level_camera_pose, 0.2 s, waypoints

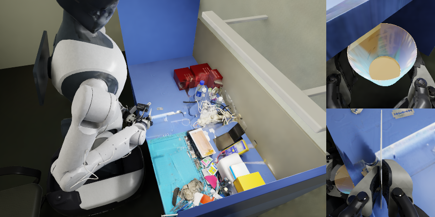R -92 890 675, 21 50 84, 97 0 -24, 2. L -145 1007 695, 83 16 -54, -54 0 -84, 68. Camera 935, 0 76 65, 100 0 0
R477722419521550584597500476002 L464752424583516446446500416068

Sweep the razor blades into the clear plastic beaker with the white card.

R476723419519551584597501477000 L464752424583516446446500416050
